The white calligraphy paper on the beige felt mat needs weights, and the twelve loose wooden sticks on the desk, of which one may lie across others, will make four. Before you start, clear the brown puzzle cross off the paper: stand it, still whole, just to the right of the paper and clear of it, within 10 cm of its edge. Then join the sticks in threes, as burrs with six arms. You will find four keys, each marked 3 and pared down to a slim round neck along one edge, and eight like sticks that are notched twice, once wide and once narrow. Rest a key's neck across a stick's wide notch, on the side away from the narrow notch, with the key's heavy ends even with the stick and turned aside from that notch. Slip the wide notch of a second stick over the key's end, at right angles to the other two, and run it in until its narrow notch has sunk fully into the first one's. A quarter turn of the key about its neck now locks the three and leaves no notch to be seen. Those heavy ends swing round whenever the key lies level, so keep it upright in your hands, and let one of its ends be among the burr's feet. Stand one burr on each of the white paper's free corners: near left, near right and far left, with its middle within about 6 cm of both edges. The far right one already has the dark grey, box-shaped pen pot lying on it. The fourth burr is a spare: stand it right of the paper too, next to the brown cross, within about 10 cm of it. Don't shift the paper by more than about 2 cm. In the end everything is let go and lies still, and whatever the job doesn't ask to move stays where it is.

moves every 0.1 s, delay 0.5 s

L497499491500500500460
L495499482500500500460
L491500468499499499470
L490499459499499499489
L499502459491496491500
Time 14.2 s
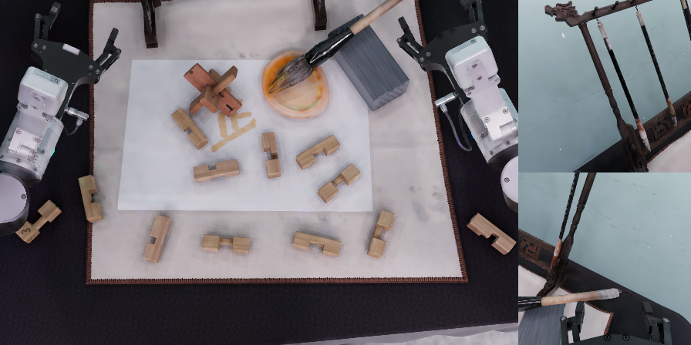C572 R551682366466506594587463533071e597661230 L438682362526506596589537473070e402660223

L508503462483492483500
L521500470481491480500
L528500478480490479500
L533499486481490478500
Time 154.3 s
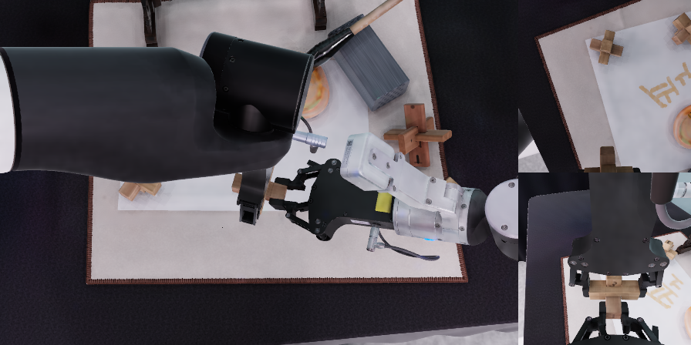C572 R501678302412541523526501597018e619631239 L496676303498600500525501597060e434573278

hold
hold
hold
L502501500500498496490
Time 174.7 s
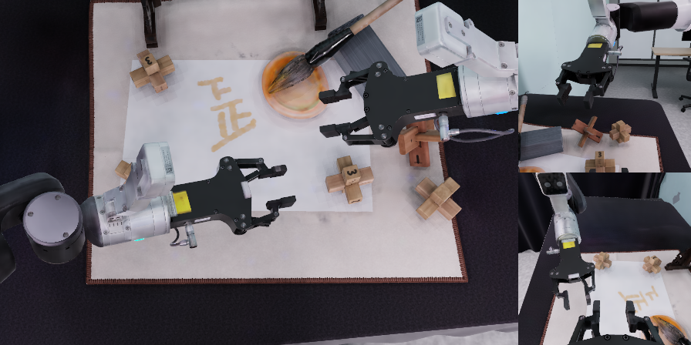C572 R514663320408540500500499600032e614627252 L504682306594524526527500404031e387629247

hold
hold
hold
hold
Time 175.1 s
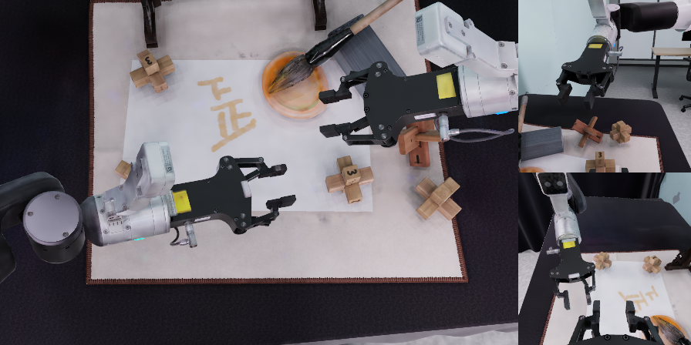C572 R514663320408540500500499600032e614627252 L504682306594524526527500404031e387629247

done
